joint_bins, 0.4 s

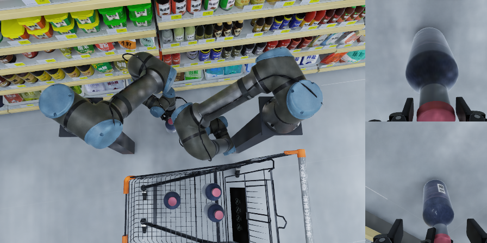R joints 23 -215 -83 37 71 -116, 83 -47 -1196, 21 24 -95, -74 67 0, 78. L joints -124 -215 -62 -10 78 -35, 156 66 -1281, -34 -2 -94, 5 -100 0, 55. Camera -261 6 474, 23 -1 -97, -1 -100 1

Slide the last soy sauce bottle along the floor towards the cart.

128 128 128 128 128 128 227 118 119 131 161 107 33 88
